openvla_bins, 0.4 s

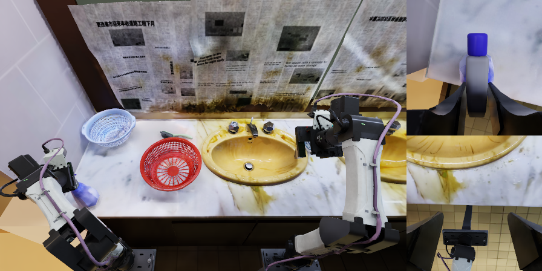R 374 68 709, -3 20 98, 100 -1 3, 87. L -505 187 771, -18 2 98, 96 -19 18, 27. Camera 888, 1 -65 -76

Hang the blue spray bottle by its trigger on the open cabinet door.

128 128 128 128 128 128 255 128 117 113 128 129 129 0
